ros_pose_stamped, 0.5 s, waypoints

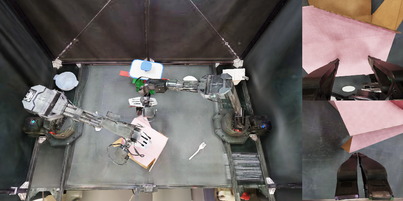R 61 56 55, -36 26 -89, -19 92 34, 0. L -91 46 152, 15 -10 -98, 57 82 0, 58. Camera -308 4 1033, 42 -2 -91, -2 -100 1
right_pose: {position: {x: 0.0607, y: 0.0562, z: 0.0555}, orientation: {x: 0.126, y: -0.965, z: -0.155, w: 0.168}}
right_gripper: {position: 0.0000}
left_pose: {position: {x: -0.0914, y: 0.0458, z: 0.1523}, orientation: {x: 0.295, y: 0.951, z: -0.028, w: 0.086}}
left_gripper: {position: 0.0580}

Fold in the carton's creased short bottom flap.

right_pose: {position: {x: 0.0416, y: 0.0361, z: 0.0563}, orientation: {x: -0.079, y: -0.945, z: -0.232, w: 0.218}}
left_pose: {position: {x: -0.0863, y: 0.0477, z: 0.1453}, orientation: {x: 0.289, y: 0.953, z: -0.017, w: 0.086}}
left_gripper: {position: 0.0583}
